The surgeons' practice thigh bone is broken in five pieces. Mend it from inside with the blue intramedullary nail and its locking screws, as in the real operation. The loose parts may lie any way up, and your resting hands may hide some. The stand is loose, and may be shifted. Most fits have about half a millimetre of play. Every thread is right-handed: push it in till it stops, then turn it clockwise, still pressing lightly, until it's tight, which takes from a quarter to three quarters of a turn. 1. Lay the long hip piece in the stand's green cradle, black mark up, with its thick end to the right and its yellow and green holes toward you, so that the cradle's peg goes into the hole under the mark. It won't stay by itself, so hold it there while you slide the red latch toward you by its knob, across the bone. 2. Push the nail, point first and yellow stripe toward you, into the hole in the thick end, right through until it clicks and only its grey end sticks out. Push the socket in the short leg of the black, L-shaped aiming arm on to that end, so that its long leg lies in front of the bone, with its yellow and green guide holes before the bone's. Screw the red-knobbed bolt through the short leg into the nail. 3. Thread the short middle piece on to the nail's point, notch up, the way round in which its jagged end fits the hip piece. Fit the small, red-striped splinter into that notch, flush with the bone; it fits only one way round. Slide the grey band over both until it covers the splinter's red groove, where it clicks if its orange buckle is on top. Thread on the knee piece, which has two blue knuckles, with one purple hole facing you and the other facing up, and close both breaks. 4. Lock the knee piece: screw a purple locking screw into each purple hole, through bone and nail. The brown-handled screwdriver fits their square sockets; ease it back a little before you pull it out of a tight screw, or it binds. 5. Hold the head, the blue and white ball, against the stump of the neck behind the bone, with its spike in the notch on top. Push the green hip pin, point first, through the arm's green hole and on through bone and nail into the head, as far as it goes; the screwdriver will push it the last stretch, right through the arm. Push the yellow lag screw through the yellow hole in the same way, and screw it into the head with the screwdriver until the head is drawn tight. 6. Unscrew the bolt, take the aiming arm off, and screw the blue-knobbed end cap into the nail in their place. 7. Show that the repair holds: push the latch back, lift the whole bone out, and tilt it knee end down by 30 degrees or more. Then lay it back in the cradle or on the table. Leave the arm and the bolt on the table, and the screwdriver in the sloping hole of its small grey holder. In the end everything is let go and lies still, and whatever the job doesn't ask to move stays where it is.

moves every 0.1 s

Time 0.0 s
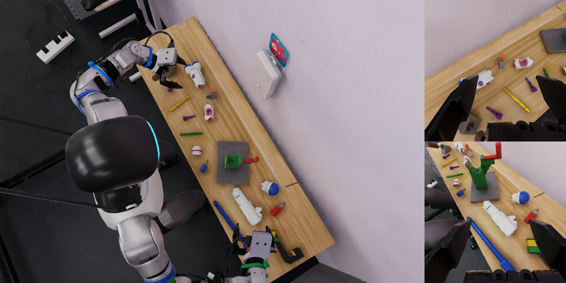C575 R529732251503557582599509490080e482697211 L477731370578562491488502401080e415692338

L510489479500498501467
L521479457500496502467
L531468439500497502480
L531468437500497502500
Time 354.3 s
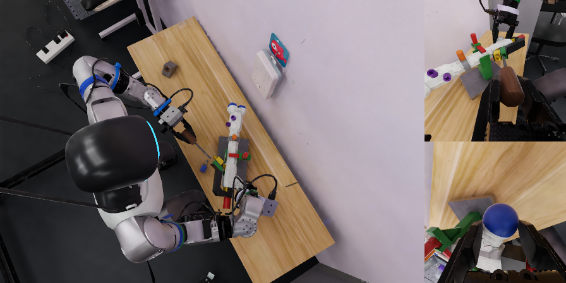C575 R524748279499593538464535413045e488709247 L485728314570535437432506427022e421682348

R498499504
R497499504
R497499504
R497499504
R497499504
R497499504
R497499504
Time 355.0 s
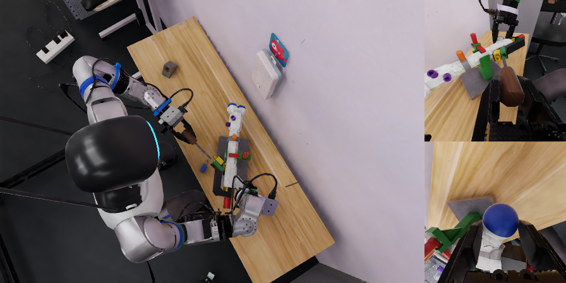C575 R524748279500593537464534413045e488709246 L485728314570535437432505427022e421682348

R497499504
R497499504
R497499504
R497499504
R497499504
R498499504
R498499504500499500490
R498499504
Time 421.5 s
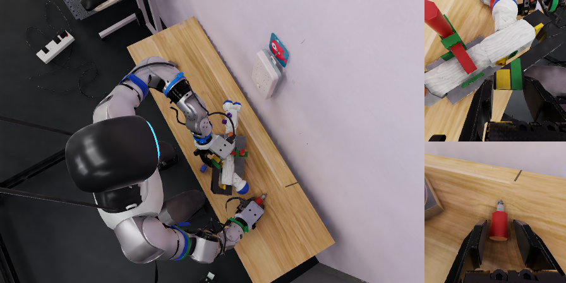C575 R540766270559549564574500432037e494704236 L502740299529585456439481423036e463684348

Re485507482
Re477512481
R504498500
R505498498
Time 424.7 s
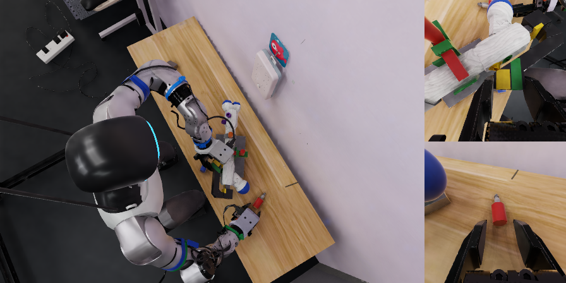C575 R536763265559548565574500433037e490703224 L501740296530585457441481422036e461684348

L476453508484484490490
L471449527480474481490
L477458538481468473490
L476474543486470469490
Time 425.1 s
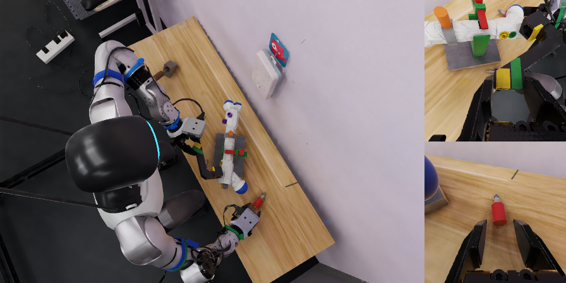C575 R536763265559548565574500433037e490703224 L487732309556572459469472409036e436675355

L480480546492473467490
L486494552503477471490
L480511557510480481490
L478527557515487492490
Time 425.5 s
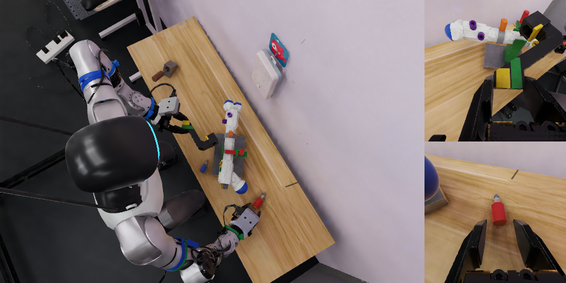C575 R536763265559548565574500433037e490703224 L480733328583553482490483402036e423672351

L475538556517491500490e483520489
L478549551516496506490e488526488
L481555548514498509490
L487559541511501510490
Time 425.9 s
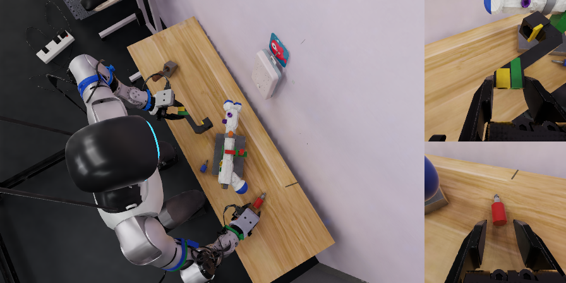C575 R536763265559548565574500433037e490703224 L475749345582557498498499400036e420682347

L485561535509501512490
L486549521505501509490
L484538513504501507490
L487525503501502504490
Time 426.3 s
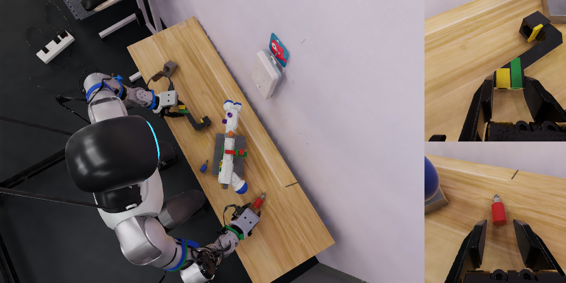C575 R536763265559548565574500433037e490703224 L474765352578563501498504400036e424695342

L491516502502502503490
L492508501
L493505499
L492504499
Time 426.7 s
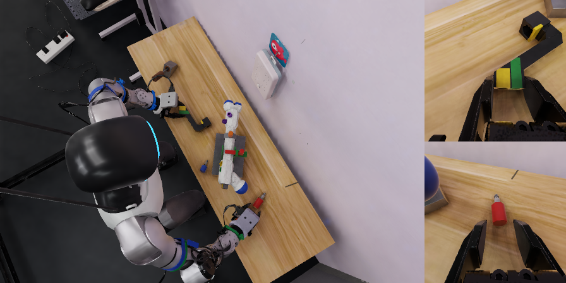C575 R536763265559548565574500433037e490703224 L474767353578563501497506400036e426698340

L492504498
L492504498
L492504498
L493504498
L494503499
L494503499
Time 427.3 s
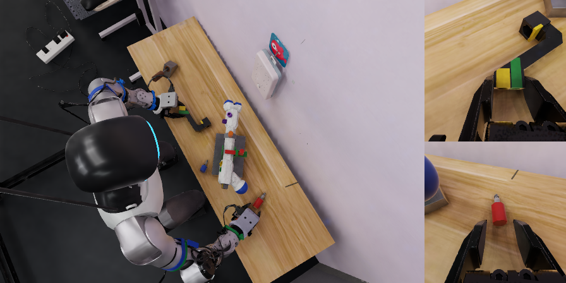C575 R536763265559548565574500433037e490703224 L474767353578563501496506400036e426698340

L495503499
L496503500
L497502500
L498501500
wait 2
L499501500500500500516
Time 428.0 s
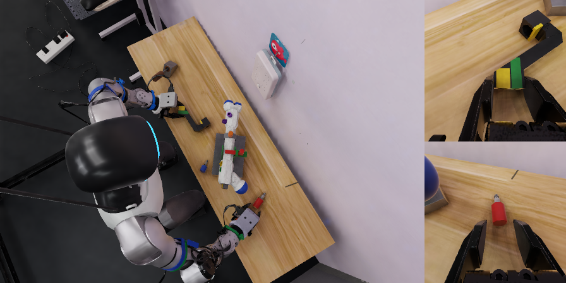C575 R536763265559548565574500433037e490703224 L473767353578563500496506400036e426698340

L499501500500500500516
L500500500500499499513
L502500497
L502500497
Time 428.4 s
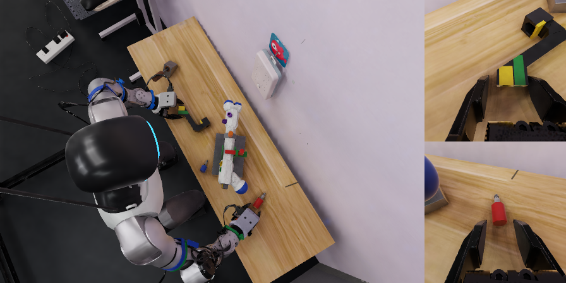C575 R536763265559548565574500433037e490702224 L473767353577563502496507400050e425697340

L502500497
L502500497
L502500498
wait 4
L501500498
hold
hold
R506492488498498499500 L490490500
R513485477496497498500 L480479500500501500500
R518480470495494496500 L486464490497509496510
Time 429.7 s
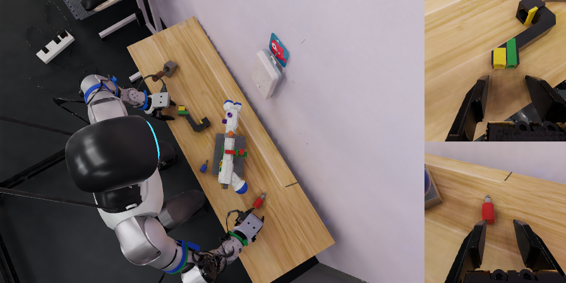C575 R540760260558548566576496435037e491700222 L464765352573568499495504400052e422694341

R512486480497496497500 L506466494499508491510
R505494492499498499500 L515476496500505491506
Re505498503 L511489500501501494500
Re505498503 L508491504502501496500
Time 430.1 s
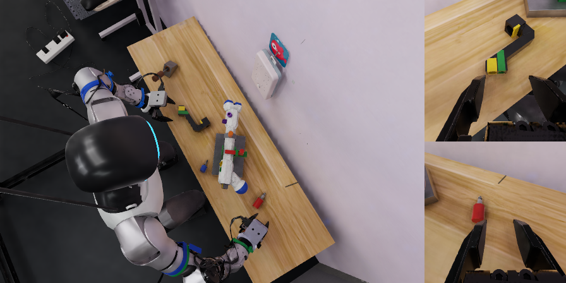C575 R541757257557548567578494438037e492698220 L465760349576564493489502401060e420689344

L507493505502500496500
L507493505502500496500
L507494504501500496500
L505496504
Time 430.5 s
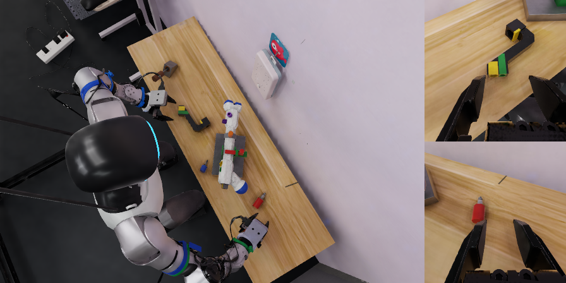C575 R542757257557548567578494438037e493697220 L466759350578562494489503401060e420689344

L503497503
L502499501
hold
R513482484489488493500 L508471484497514494500
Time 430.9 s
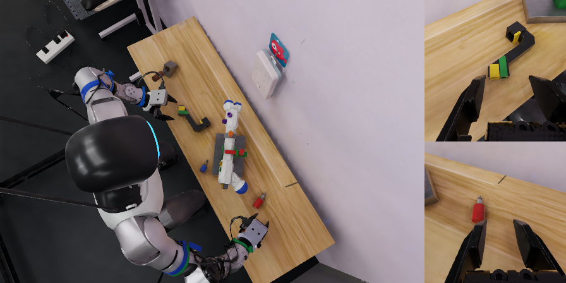C575 R542757256556549567579493439037e494696220 L467757350579561492487504401060e420688345

R527464468478477486500 L514443467492528487500
R531458466473469482500 L519432455489535484500
R528464467473470483500 L520438454488533484500
R517480479482481489500 L519442457489531485500
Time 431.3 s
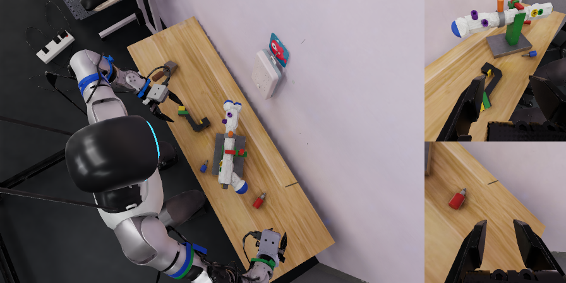C575 R552744246544558569589464472037e498689219 L473736338578546457452499412060e422677350

R510489488491492494500 L519442460489530485500
R504495495497499498500 L519442462490529485500
R503497498 L518442462490528486500
R502497498 L512462475493518491500
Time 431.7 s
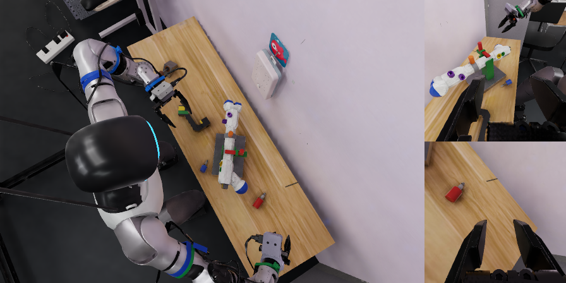C575 R553742244543559568589461478037e499689220 L479717326563528428425501434060e426671353

R502498498 L506482488496508496500e500499500
R502498499e502499503 L501496497
R502499498e502501504 L502497499
R502498498 L503497499
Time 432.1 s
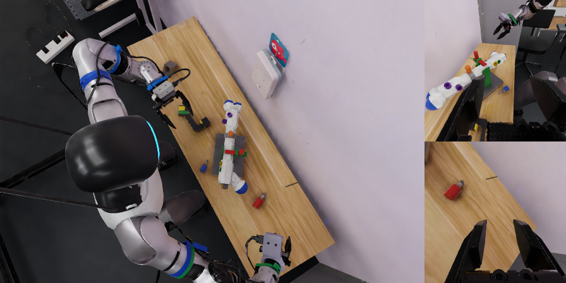C575 R554742243543560567589460478037e499689220 L480715324561525425422501437060e426671353

R501498500 L502498498
L501499498
hold
hold
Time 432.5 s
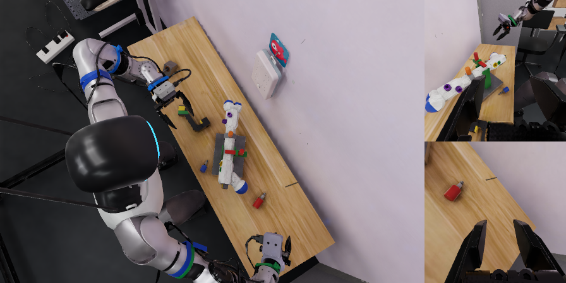C575 R554742244543560567589460478037e499688220 L480715324561525425422501437060e426671353

hold
hold
hold
hold
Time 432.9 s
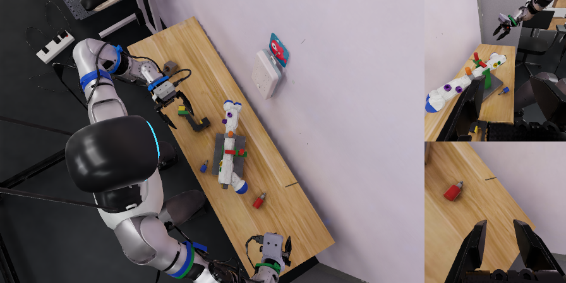C575 R554742244544560567589460478037e499688220 L480715324561524425422501437060e426671353

hold
R501500500e499504502
R501501499501501500500e499505502
R502502498501503500500e498506503
R502505498502504500500e498507503
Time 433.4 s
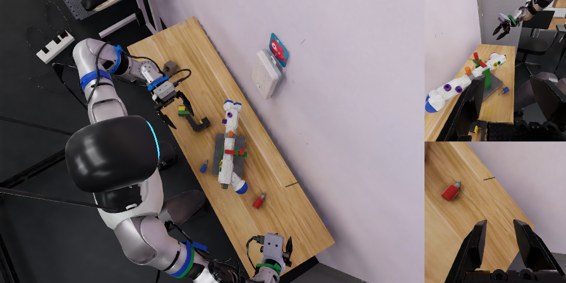C575 R554742243545559567588460476037e499689220 L480715324561524425422501437060e426671353

R503505496503506500500e498508504
R506504493503508498500e497509504
R505504492503509498500e497507503
R505505493504510498500e496509504
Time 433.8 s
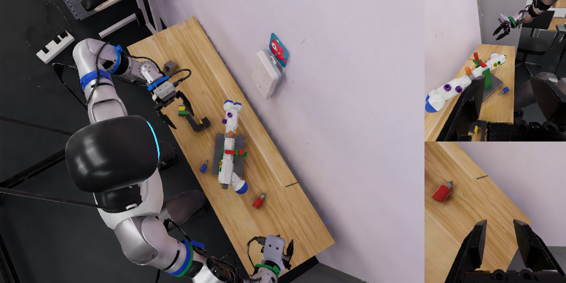C575 R556743241552555565585459467037e498692221 L480715324561524425422501437060e426671353

R506505492505511498500e496510504
R506505493506511498500e494513506
R507502492506512497500e494512506
R507500491506512496500e494510505
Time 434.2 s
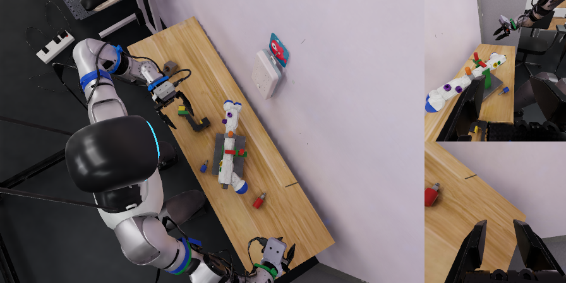C575 R558744239563549561578459453037e496696223 L480715324561524425422501437060e426671353

R507499493508513495500e493512506
R505500495509512495500e491515508
R504499496510512495500e489517509
R504495495511512494500e487517509
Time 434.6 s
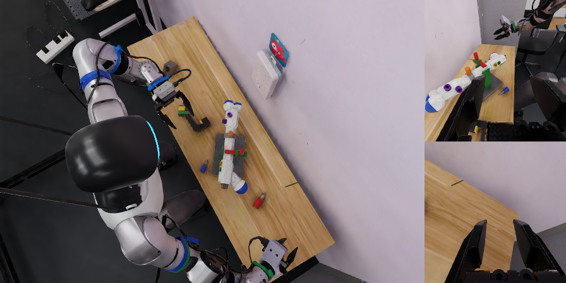C575 R560743238574539556568460438037e494699224 L480715324561524425422501437060e426671353

R503494497512512494500e486518509
R501494499513512494500e483519510
R497497502514511495500e480521512
R494498506516509496500e477524515
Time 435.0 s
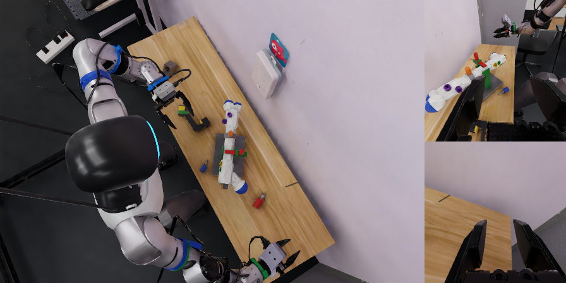C575 R562740237584523549554467423037e491702225 L480715324561524425422501437060e426671353

R493497508518509496500e475526519
R491498509519508498500e474525521
R491497508519508498500e473522516
R490496509520508499500e471521514
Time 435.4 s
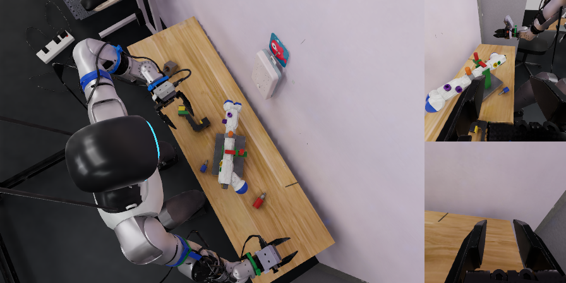C575 R560739237591509541542483411037e488706228 L480715324561524425422501437060e426671353

R488499512521507500500e468521514
R488499518522504501500e470521520
R490501515522506501500e473522530
R489502510521506502500e472520529
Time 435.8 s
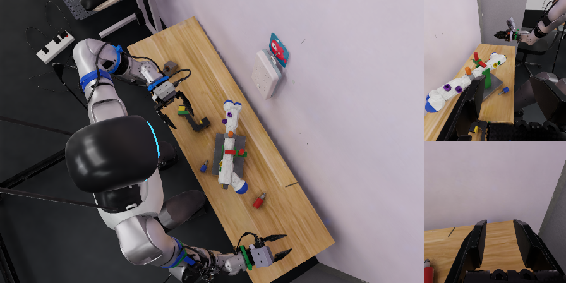C575 R556739239594501533533505406037e482709227 L480715324561524425422501437060e426671353

R489503510520506502500e473519529
R489503509520505502500e474517528
R489504509518505502500e475516528
R490505508517504503500e475515527
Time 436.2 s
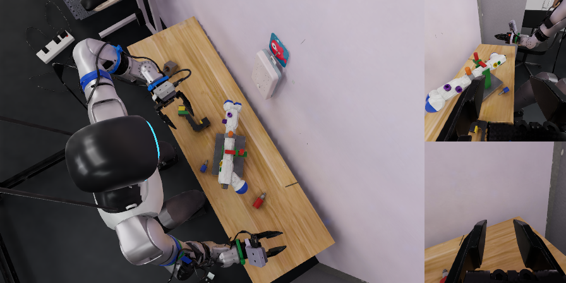C575 R553740241597496524525526406037e479711229 L480715324561524425422501437060e426671353

R490505508514503503500e475514526
R492504508512502502500e476513525
R493504509510501502500e478512526
R494503508507500501500e479511524
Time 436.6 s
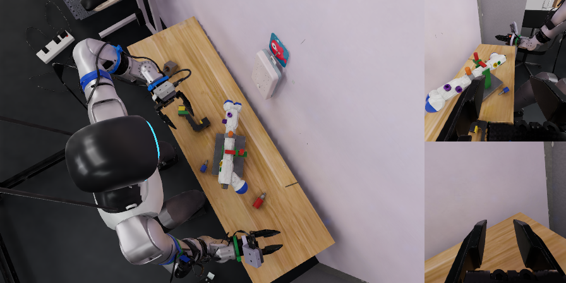C575 R552741242598496519520537409037e477712230 L480715324561524425422501437060e426671353

R495501507504499501500e480511523
R496502507e480510522
R497501508e481510523
R497501507e482510523
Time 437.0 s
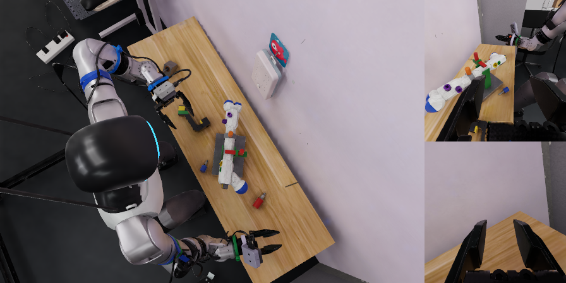C575 R551742242598496518518539410037e476712230 L480715324561524425422501437060e426671353

R497500507e482510523
R498500507e482510523
R498501504e483510523
R499501502e483509523
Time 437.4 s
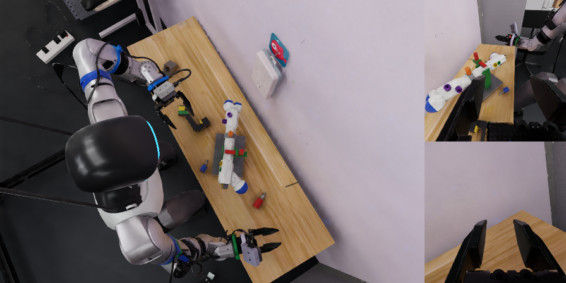C575 R551741243598496520520540410037e476712230 L480715324561524425422501437060e426671353

Re483509523
Re483509523
Re483509523
Re484509522
Re500500500
R500501501499499500500e501500500
R500502502497498500500e502499499
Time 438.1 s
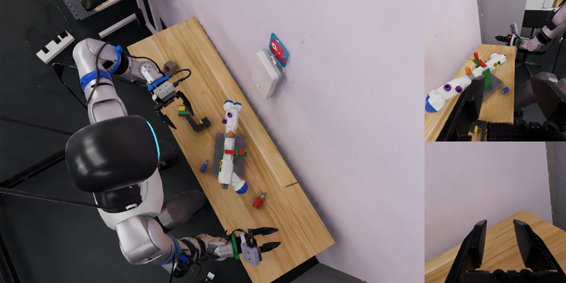C575 R550742243598497521520539410037e476712230 L480715324561524425422501437060e426671353

R500503503496496500500e503498498
R500502505495494500500e504498497
R500503504493494501500e505497495
R500504504491492501500e506496494
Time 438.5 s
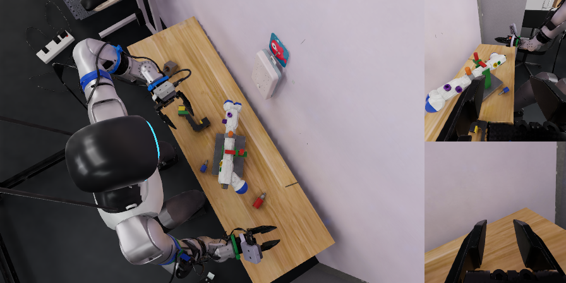C575 R550743245596499528527533410037e477711229 L480715324561524425422501437060e426671353

R500505504489491501500e508496495
R500505502488490500500e509495496
R500505501486490500500e510495496
R501505499485489500500e510494496
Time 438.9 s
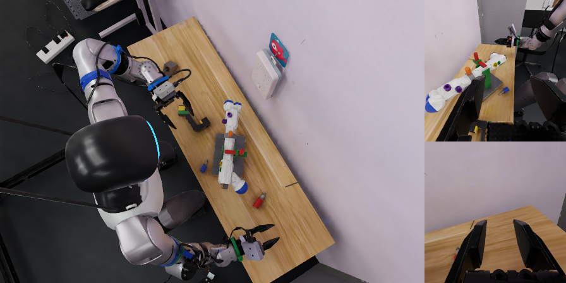C575 R549746247592505540538521410037e480710227 L480715324561524425422501437060e426671353

R501505498483488499500e511493495
R502504495482488499500e512493496
R503503492480488498500e512492495
R504500489478487497500e512491494
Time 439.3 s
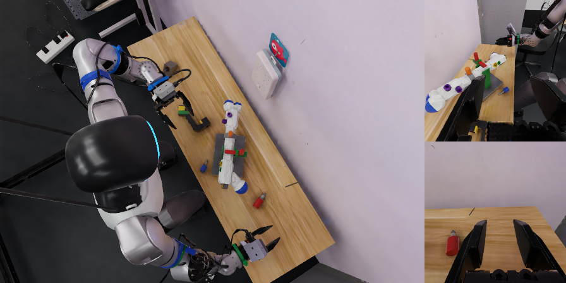C575 R549747246584515552553502415037e484707226 L480715324561524425422501437060e426671353

R505499489477487496500e513491496
R507497487476486495500e513490496
R509494485475486494500e513490497
R511490482474486493500e513488495
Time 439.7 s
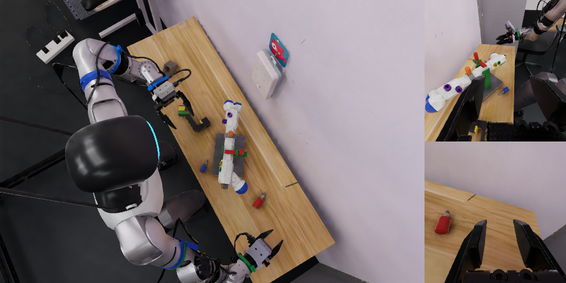C575 R551747243574527561567477429037e488704225 L480715324561524425422501437060e426671353

R511487484474485493500e513487493
R514483484473484491500e513486494
R515480484472484490500e513486495
R515479486471483490500e512487497
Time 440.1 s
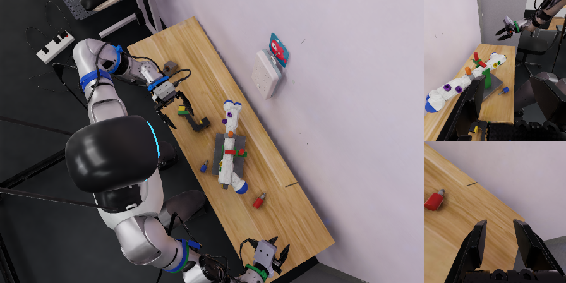C575 R554743239564541565576453455037e492700223 L480715324561524425422501437060e426671353

R514477489471482490500e511487497
R515474490471482489500e510487497
R514473493471481489500e509488497
R515470496472481487500e508486495
